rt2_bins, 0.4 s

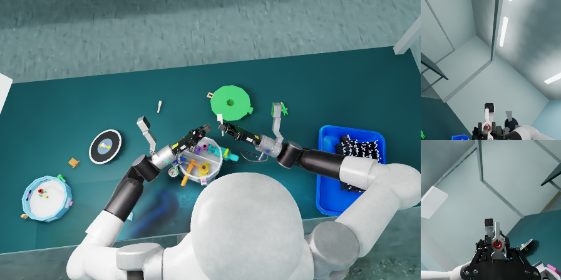R 428 -17 285, 39 87 30, 67 -5 -74, 24. L 421 40 291, 36 -85 37, -71 1 71, 16. Camera 8 51 1260, 36 -2 -93, -9 -100 -1

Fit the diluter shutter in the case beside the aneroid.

0 152 130 100 110 162 94 255 112 111 140 145 91 108 152
